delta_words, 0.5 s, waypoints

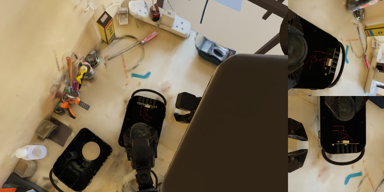R 124 928 123, -44 89 12, 25 0 97, 19. L -16 948 66, -7 66 74, 100 0 10, 59. Camera 995, 0 98 19, 100 0 0

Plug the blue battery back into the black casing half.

R up 40 tipaway 0 close 19 L right 1 tipaway 0 close 1
